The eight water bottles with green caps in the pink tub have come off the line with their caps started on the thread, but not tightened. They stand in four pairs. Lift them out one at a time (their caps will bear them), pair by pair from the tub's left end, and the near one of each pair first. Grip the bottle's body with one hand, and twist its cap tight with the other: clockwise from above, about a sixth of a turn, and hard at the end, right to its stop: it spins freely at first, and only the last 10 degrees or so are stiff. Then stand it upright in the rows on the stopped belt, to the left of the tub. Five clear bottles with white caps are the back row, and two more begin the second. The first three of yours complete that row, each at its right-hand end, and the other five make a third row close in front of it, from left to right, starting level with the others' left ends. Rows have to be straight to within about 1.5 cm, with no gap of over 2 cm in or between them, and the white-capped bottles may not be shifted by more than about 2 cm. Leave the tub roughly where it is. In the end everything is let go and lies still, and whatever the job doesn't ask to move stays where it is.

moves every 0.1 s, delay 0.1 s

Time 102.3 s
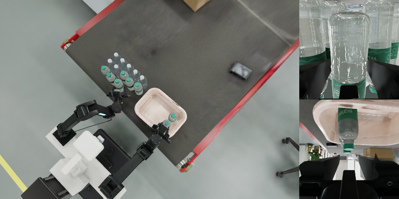C576 R525813285551552569419501559044 L444846363504506600400499505057

L496507500499499503490
L496508500499499503490
L496508499499499503490
L496508499499499503490
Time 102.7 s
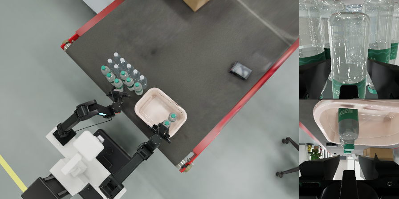C576 R525814286550552569419501558044 L444846363504505600400500504057

L497506500
L498504500
L498503500
L499502500
